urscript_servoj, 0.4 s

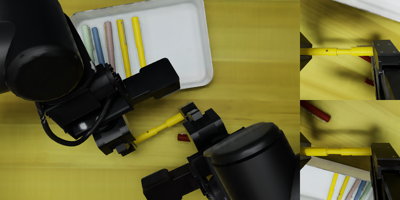R joints -89 -28 128 -136 -51 65 -25, 286 -60 74, 40 24 -88, 78 42 47, 13. L joints -78 32 -104 -101 107 69 7, 230 55 81, -42 -21 -88, -78 -42 47, 12. Camera 300 2 698, 2 2 -100, 0 -100 -2
servoj([-1.5471, -0.4894, 2.2298, -2.3769, -0.8969, 1.1411, -0.4359]) # right
rq_move(223) # right
servoj([-1.3626, 0.5521, -1.8163, -1.7715, 1.8753, 1.1974, 0.1200]) # left
rq_move(227) # left

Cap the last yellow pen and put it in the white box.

servoj([-1.5245, -0.4706, 2.2004, -2.3704, -0.9239, 1.1671, -0.4521]) # right
rq_move(255) # right
servoj([-1.3625, 0.5531, -1.8155, -1.7715, 1.8736, 1.1975, 0.1206]) # left
rq_move(255) # left
